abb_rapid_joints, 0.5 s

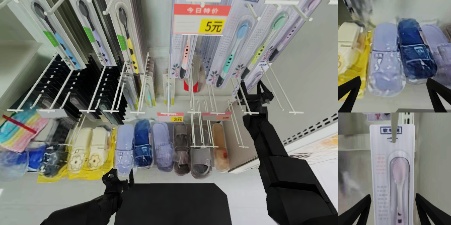R joints -13 12 -5 -54 -7 11 -41, 642 -323 578, 94 0 34, 0 -100 0, 68. L joints 8 -6 14 1 -14 -6 50, 353 266 222, 85 0 -53, 0 -100 0, 99. Torso joints 107. Base. Camera 220 24 1056, 50 -1 -86, -1 -100 0
T_ROB_R: MoveAbsJ [-12.9,11.8,-5.3,-54.3,-6.5,11.2,-41.3], vmax, fine, tool0;
T_ROB_R: g_MoveTo 67.8;
T_ROB_L: MoveAbsJ [7.9,-5.9,14.0,0.7,-13.7,-6.0,49.5], vmax, fine, tool0;
T_ROB_L: g_MoveTo 99.3;
Set_torso [107.0];
Set_base [0.0,0.0,0.0];

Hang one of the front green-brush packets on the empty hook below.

T_ROB_R: MoveAbsJ [-6.9,11.8,-5.7,-60.7,-7.0,11.2,-40.1], vmax, fine, tool0;
T_ROB_R: g_MoveTo 68.8;
T_ROB_L: g_MoveTo 99.2;
Set_base [0.0,0.0,0.1];
